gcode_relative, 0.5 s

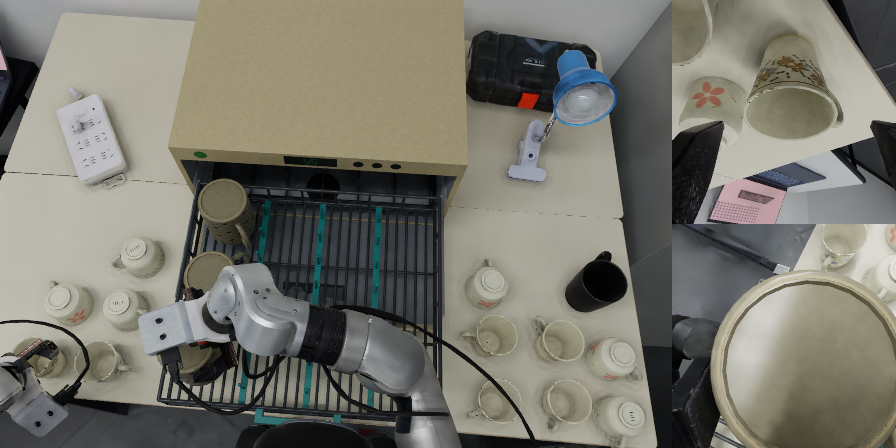R 204 184 219, -26 51 -82, 90 44 -1, 77. L 177 458 98, 26 29 -92, -74 68 0, 82. Camera 78 -20 958, 40 3 -92, 7 -100 0

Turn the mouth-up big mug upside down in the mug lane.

T1 G91 G1 X0.5 Y-0.4 Z-32.9 A0.5 B0.6 C0.0 S61.4
T2 G91 G1 X10.8 Y8.9 Z-25.5 A1.1 B-0.6 C5.8 S82.2
